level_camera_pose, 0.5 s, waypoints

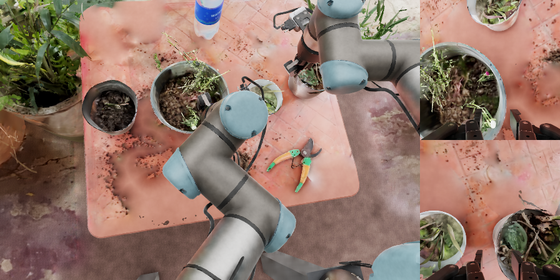R 316 725 402, 15 98 8, 84 -18 51, 42. L 51 725 234, -13 96 25, 41 28 -87, 41. Camera 893, 8 96 25, 100 -8 0
R579681351515598508584482551042 L513681308487596525541528413041

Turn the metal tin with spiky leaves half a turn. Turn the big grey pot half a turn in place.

R580681350516598509585481549041 L515682306487596527540530413041
